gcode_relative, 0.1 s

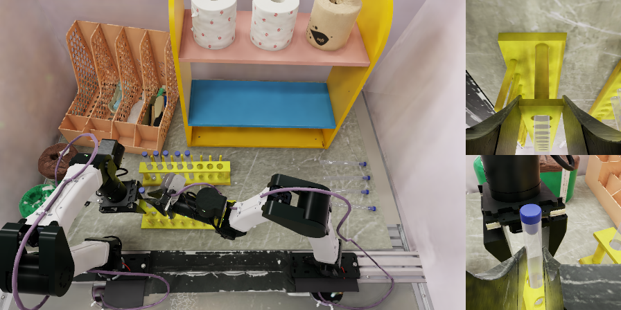R 159 199 146, 31 95 7, 95 -31 0, 14. L 162 234 78, -1 -13 -99, 100 -2 0, 37. Camera -187 2 942, 52 -4 -85, -2 -100 4

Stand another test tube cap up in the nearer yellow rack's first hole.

T1 G91 G1 X0.5 Y-0.4 Z-5.2 A0.0 B0.0 C0.0 S0.0
T2 G91 G1 X0.0 Y0.0 Z0.0 A0.0 B0.0 C0.0 S17.6
